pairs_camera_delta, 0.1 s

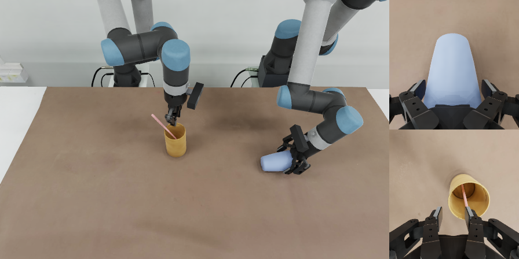R -69 -43 894, -7 57 82, -31 77 -56, 36. L 333 121 945, -47 54 70, -7 -81 58, 85. Camera 870, 1 -58 -81

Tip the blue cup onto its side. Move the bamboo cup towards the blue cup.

R: position x=-12 y=-5 z=-19 rotation rx=+1.1 ry=-5.9 rz=+0.5 grip=+12 | L: position x=+0 y=+0 z=+2 rotation rx=+0.5 ry=+3.7 rz=-3.3 grip=+1
